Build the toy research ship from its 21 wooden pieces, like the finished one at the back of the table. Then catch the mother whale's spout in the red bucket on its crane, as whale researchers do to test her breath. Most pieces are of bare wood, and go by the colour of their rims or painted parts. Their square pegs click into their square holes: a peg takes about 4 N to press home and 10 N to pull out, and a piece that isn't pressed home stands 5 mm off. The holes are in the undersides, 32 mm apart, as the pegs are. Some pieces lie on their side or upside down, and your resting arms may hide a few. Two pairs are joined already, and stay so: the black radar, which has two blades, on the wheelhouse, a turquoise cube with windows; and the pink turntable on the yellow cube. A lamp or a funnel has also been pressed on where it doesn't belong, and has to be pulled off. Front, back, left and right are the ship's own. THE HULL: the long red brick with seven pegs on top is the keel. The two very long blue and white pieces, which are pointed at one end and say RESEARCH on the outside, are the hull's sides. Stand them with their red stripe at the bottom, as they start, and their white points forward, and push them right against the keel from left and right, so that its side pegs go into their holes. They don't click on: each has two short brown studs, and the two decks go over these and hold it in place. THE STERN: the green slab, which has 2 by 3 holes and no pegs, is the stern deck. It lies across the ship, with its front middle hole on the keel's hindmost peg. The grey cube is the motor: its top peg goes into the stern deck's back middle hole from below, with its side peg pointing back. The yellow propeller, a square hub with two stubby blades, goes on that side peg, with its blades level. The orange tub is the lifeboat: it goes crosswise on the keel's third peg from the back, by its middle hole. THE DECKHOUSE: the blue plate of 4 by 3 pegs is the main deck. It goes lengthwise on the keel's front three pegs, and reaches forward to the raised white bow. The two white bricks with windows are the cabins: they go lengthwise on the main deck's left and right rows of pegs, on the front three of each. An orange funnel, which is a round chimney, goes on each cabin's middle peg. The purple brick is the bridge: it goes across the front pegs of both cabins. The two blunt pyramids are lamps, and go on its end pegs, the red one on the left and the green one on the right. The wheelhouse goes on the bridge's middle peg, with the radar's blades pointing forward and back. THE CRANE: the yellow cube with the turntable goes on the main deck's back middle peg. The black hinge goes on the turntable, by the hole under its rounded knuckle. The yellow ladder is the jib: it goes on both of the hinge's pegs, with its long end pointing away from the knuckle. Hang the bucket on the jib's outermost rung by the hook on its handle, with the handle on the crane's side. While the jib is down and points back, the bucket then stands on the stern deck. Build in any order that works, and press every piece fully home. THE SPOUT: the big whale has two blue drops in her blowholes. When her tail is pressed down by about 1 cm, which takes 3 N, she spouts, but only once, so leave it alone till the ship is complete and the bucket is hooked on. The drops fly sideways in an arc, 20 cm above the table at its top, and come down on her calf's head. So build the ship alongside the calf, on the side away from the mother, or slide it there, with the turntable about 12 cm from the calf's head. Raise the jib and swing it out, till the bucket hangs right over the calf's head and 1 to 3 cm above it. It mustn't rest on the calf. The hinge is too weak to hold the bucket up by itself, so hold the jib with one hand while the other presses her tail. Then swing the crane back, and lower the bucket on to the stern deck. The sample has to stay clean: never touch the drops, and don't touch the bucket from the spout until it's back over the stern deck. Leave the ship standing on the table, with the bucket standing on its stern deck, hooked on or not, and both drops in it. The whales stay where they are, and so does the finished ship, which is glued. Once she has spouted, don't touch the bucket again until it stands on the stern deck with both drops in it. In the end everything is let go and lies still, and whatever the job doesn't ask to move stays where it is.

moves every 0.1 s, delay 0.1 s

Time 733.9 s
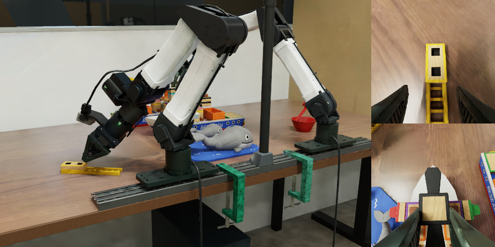C514 R493552588436571469457501590031 L438579490431572506512503599055

R501505499
R501505499
R501505499
R501505500
R501505500
R501505499
R501505499
R501505499
R502505499
R503505499
R504505499
R505506499
R505506499
R506506499
R506506499
R506507499
R506507499
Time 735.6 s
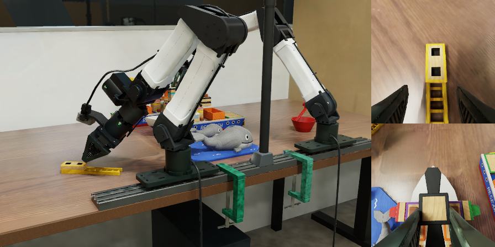C514 R493552588436570468456501590031 L438579490431572506512503599055

R506506499
R506507499
R506506499500501497490
R506506499500501497490
R506506499
R506507499500501497490
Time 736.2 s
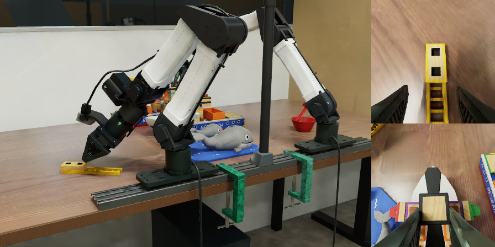C514 R493552588436570468456501590031 L438579490431572506512503599055

R505504499
R504501500
R504501500
R504502500502501498490 L499503501
R504502500503501499490 L497505502501500500500
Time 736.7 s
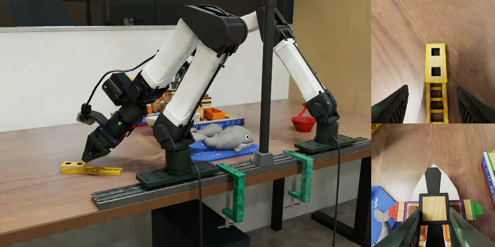C514 R494553588436570468456502590031 L438579490431572507512503599055

R504502500503501499490 L499507501
R504502499503501498490 L501511500500499498500
R504501499504501498490 L500511501
R504500499504501498490 L501510500501499498500
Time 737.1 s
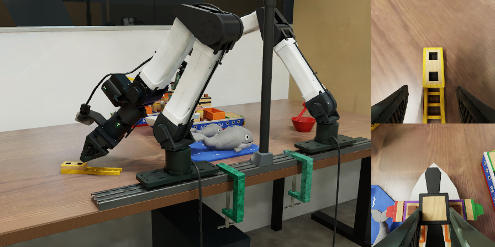C514 R494554588436570468456500590031 L436579492429570508512502599055

R505503499503501497490 L502510500
R505506499502502496490 L501510501502499499500
R506507498501502495490 L501510501
R507510498500502494490 L500511500
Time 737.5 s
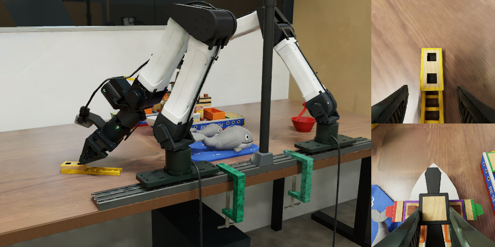C514 R494554587435570469456499590031 L436581492429570508512500599055

R507512498500502494490 L499511500
R507514499500502494490 L498510499
R508516498500502493490 L499511499500499497500
R509519498499502492490 L498511500
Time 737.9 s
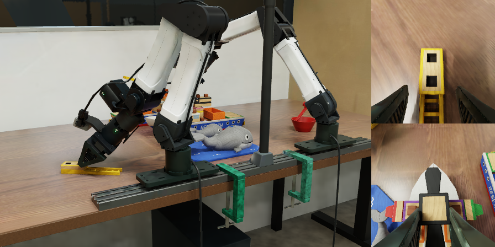C514 R494554587435569469456499590031 L434583492429569508511500599055

R509521498499502491490 L499510500
R510523498499502490490 L498509500
R511526498498502490490 L497508501
R512527498498502489490 L497509501
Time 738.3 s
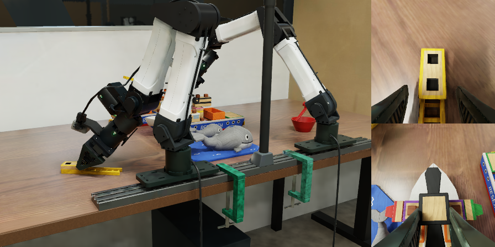C514 R494554587435569469456498590031 L433585492429570507510500600055

R513530497498503488490 L499507501
R514533497498503487490 L500505501
R514535497497503487490 L500503502
R515537496497503486490 L500503502
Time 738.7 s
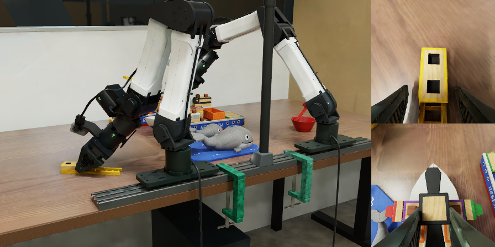C514 R494554587435569469456498590031 L433586492429570507509500600055

R516540496497503485490 L500503501
R517542496496503485490 L500502502
R518544496496503484490 L500501502
R519546496496503483490
R519547496496503483490
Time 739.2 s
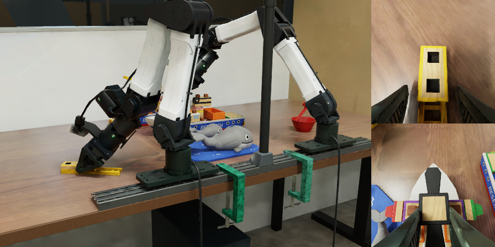C514 R494554587435569469456498590031 L433587492430571507510500599055

R520550495496503482490
R521553495495503481490
R522554495495503481490
R523556495495503480490
R524559494495504479490
R525560494494504478490 L498499500
R526563494494504478490 L498499500
R527566493494504477490
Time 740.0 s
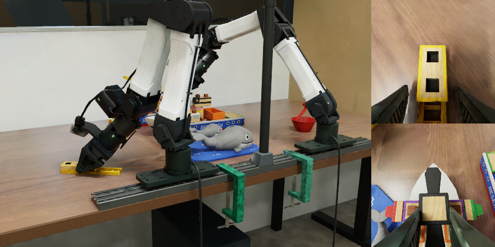C514 R494554587435569469456498590031 L433587492430571508510500599055

R528567493493504476490
R528567493493504476490
R528567493494504476490
R528567493494504476490
R528567493493504476490
R528567493493504476490
R528567493494504476490
R528567493494504476490
R528567493493504476490
R528567493494504476490
R528567493494504476490
R528567493493504476490
R528567493493504476490
R528567493493504476490
R500500500500500500490
hold
R502504499
R503505499
R503503499
R502500500
R502500500499501498524 L500500500500500500464
R502500500499501498524 L500500500500500500464
R501499501500501499514 L500500500500500500484
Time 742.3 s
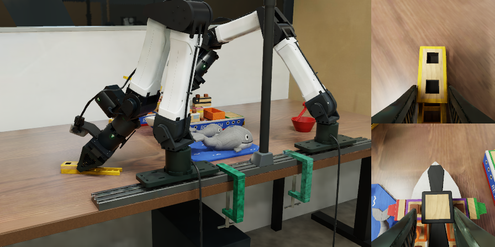C514 R495556587437570468456501590047 L433587492430571508510500599033

R499494501 L500500500500500500489
R499492501 L500500500500500500489
R499492501 L500500500500500500489
R498492501
R499492501
R501489503 L498492501
R503486504 L497484502
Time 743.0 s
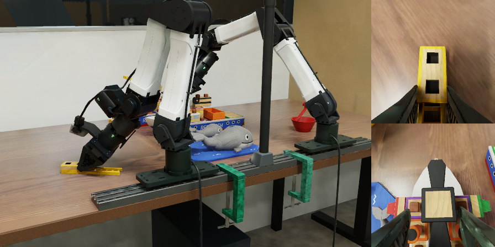C514 R495557587438571468456502590054 L433587492431572507510500599031

R505484506 L496470503
R505481509503500503500 L494458505502500503490
R504478510503499504500 L493453516508501506490
R506475512504499504500 L495456525513502507490
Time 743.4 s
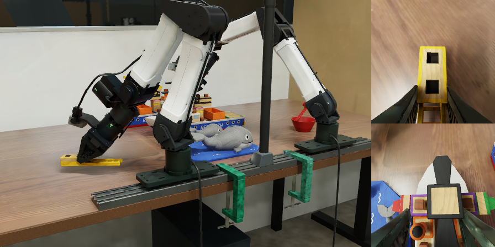C514 R497557586440572466456505590054 L432579493432573506510501599031

R506475513504500505500 L499465527514503505490
R509473513504500505500 L503472535517504503490
R512469513503500505500 L504475541520505502490
R510466514504500506500 L505481537518504501490
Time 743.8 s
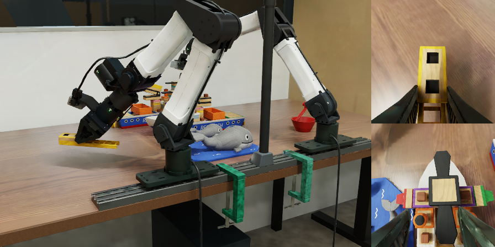C514 R500555587442573465456508590054 L431568502429567520515487598031

R512457515503504507500 L506481539520504501490
R516450514501507507500 L507481542522505501490
R514449512501508507500 L507484537519505500490
R509449510499512508500 L511486537518505498490
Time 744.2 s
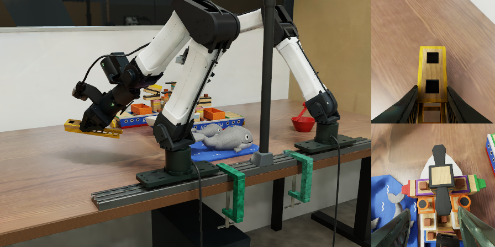C514 R505550590440573467460509591054 L432563512428561534519471594031

R506453506496516507500 L513486540519506497490
R505462503495516506500 L512485536518506497490
R508468500492518505500 L514485536518506496490
R509472500489519504500 L517483539519507495490
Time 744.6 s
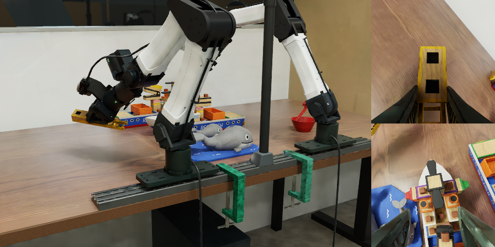C514 R506540591433570474472508596054 L434559522431554548524455586031

R508475500489517503500 L516485535517507495490
R508474500489518504500 L519484535517508494490
R508473499488519505500 L522483537518509494490
R509474499489517505500 L521484533516508494490
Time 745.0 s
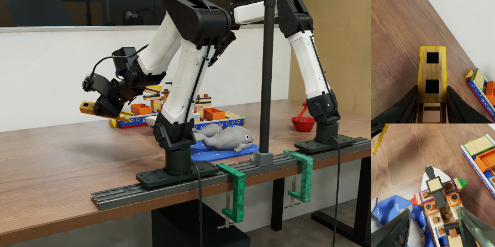C514 R507535590428566480490518598054 L439554534437545563529439574031

R510473499488517505500 L523484532516508493490
R510473498487518506500 L526483534517509492490
R510476498489516505500 L524484530515509493490
R511475497488516506500 L526484529515510491490
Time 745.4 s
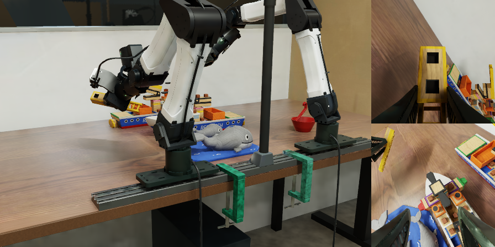C514 R509531589423562485505529596054 L445549543444537574531426560031

R511475497487517506500 L530482530516511491490
R511478497488515506500 L528483528514510492490
R511478496487515506500 L531483527514511491490
R512478496486516507500 L533482527515512490490
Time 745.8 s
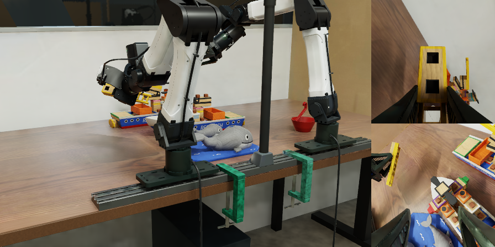C514 R510527588419558490517539591054 L452544551453529584531417546031

R512480497487514506500 L530484524513511490490
R513479496486515507500 L533484523512511489490
R513478495485515508500 L536482523513513489490
R512481495487513507500 L533483520512512490490
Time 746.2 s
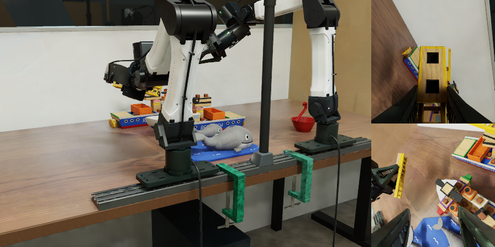C514 R512523586415553495526549583054 L459540557463522590528410533031

R513480494486513508500 L535483519511513489490
R514481494484514509500 L539483519512514488490
R513484494486512507500 L535483517511513490490
R514483493485512508500 L537484515510513489490
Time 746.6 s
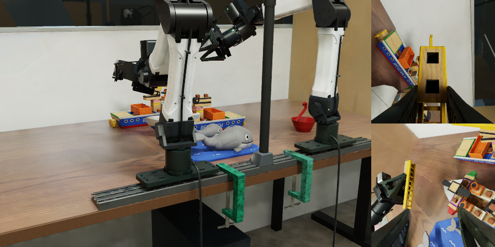C514 R515520583412547499532562572054 L468535562476512596523404518031

R514483493484513509500 L541483514510515488490
R514485494486511508500 L537484512509513489490
R514485493484511508500 L538484511508514488490
R515486493483511509500 L541482510509516487490
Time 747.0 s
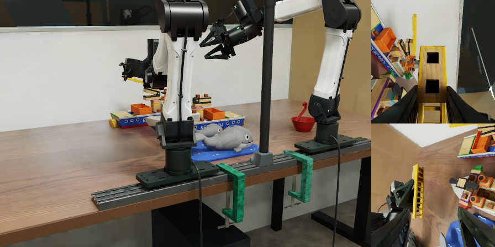C514 R518516580408540503535574557054 L479530567489503599514401505031

R514488494485510508500 L537484508508514489490
R515487492484510509500 L540484507507516488490
R515487491483510510500 L543484506507517488490
R514489493485509508500 L538485505506515489490
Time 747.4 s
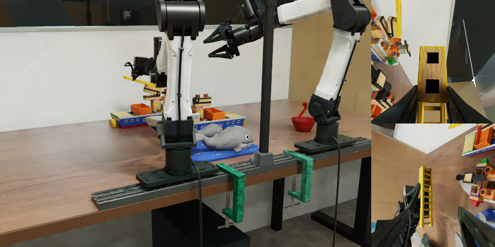C514 R521515577406534506533584544054 L488525569501495600505400495031

R513489493484508508500 L539486502506516489490
R512490494484508509500 L539485501506516489490
R511492494485507508500 L538487500505515490490
R503494496488506507500 L534489499503514490490
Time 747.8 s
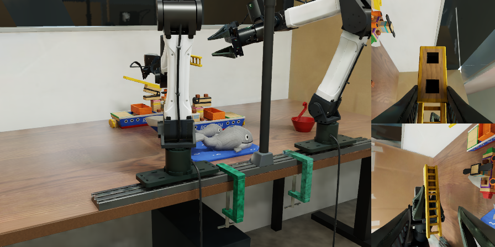C514 R523513574404528508529592528054 L498520569514486598495401487031

R495496499492505506500 L529490498503512491490
R492499500494504504500 L526490498503511493490
R491501500495504502500 L524492499502510494490
R495503503496504501500 L518494499501508495490
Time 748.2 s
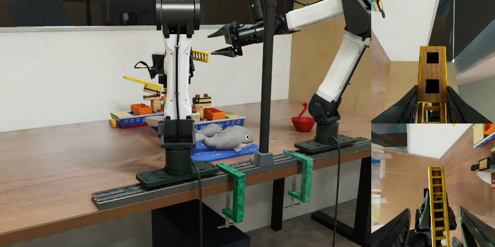C514 R522511572403522509524595519054 L505518569522482596486402485031

R497504504498503500500 L517494499501507496490
R499503505499503500500 L517494498502507496490
R499502504 L518493498502508496490
R500501503 L518494498502508496490
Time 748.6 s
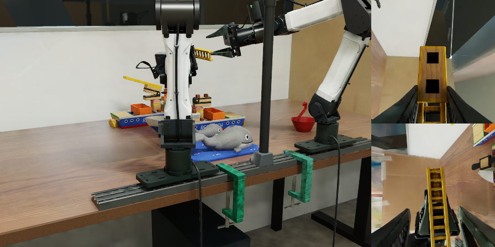C514 R521511573403523510524596516054 L507517569525480595483403484031

R500501503 L518494498501507496490
R500502502 L516495498501506497490
L513496498501505498490
L510496499501504498490
